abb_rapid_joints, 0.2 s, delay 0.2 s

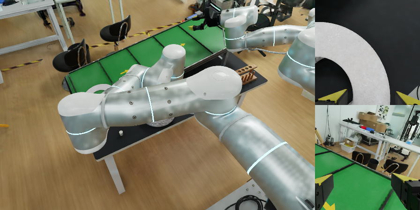R joints -82 67 -25 108 -2 97 -21, 938 -252 265, 75 57 -34, 65 -74 17, 85. L joints 88 74 20 125 104 14 -99, 534 146 64, 0 0 -100, -71 -71 0, 60. Camera -86 567 958, 57 -31 -76, -49 -87 -1
T_ROB_R: MoveAbsJ [-82.5,67.5,-24.9,108.0,-1.9,97.4,-21.1], vmax, fine, tool0;
T_ROB_R: g_MoveTo 84.6;
T_ROB_L: MoveAbsJ [87.7,74.2,20.1,125.2,103.7,14.3,-98.7], vmax, fine, tool0;
T_ROB_L: g_MoveTo 59.6;

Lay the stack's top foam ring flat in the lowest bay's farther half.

T_ROB_L: MoveAbsJ [87.5,74.0,20.4,124.9,104.0,14.5,-98.7], vmax, fine, tool0;
T_ROB_L: g_MoveTo 42.7;
